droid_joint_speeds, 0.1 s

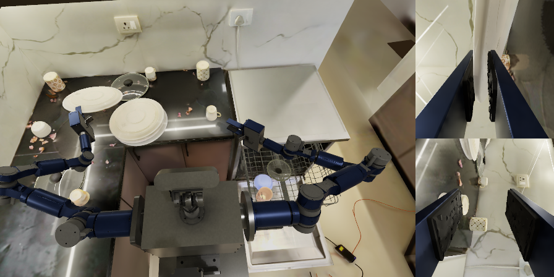R joints -27 24 12 -127 1 13 -16, 461 -178 140, 66 74 -14, 9 10 99, 40. L joints -33 25 75 -115 24 71 -49, 610 585 138, 93 36 -3, -3 -3 -100, 8. Camera -167 -45 1032, 53 -2 -85, -6 -100 -1

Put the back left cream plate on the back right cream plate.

[0.00, 0.00, 0.00, 0.00, 0.00, 0.00, 0.00, 0.53, 0.41, 0.52, -0.22, -0.62, -0.33, 1.19, 0.00, 1.00]
